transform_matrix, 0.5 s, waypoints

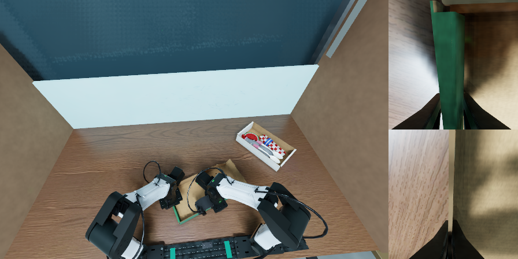R 177 -93 29, -2 -2 -100, 93 36 -2, 2. L 202 117 16, -3 0 -100, 33 -94 -1, 22. Camera -45 9 872, 65 -4 -76, -8 -100 -2
right matrix: -0.358 0.933 -0.018 0.177 0.934 0.358 -0.021 -0.093 -0.013 -0.024 -1.000 0.029; gripper: 0.002
left matrix: 0.943 0.330 -0.032 0.202 0.331 -0.944 0.004 0.117 -0.029 -0.015 -0.999 0.016; gripper: 0.022

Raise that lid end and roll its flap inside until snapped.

right matrix: -0.349 0.937 0.011 0.186 0.937 0.349 -0.005 -0.087 -0.008 0.008 -1.000 0.034; gripper: 0.000
left matrix: 0.939 0.342 -0.044 0.198 0.344 -0.939 0.021 0.121 -0.034 -0.035 -0.999 0.012; gripper: 0.000
